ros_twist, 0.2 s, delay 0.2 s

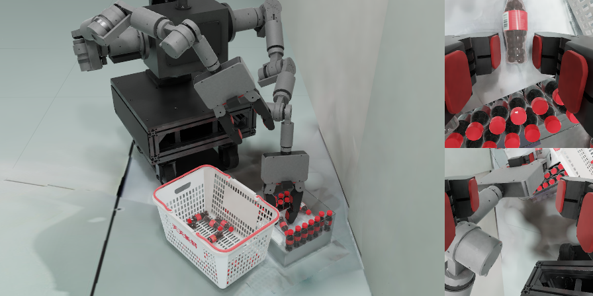R 533 23 430, 12 46 -88, -42 -78 -46, 106. L 607 125 19, 21 -13 -97, -34 -94 5, 55. Camera 1719 -737 1317, -73 39 -56, 47 88 0

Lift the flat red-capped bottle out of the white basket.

right_twist: {linear: {x: 0.000, y: 0.000, z: 0.000}, angular: {x: 0.00, y: 0.00, z: 0.00}}
right_gripper: {position: 0.106}
left_twist: {linear: {x: -0.005, y: 0.003, z: 0.054}, angular: {x: 0.00, y: 0.00, z: 0.00}}
left_gripper: {position: 0.061}
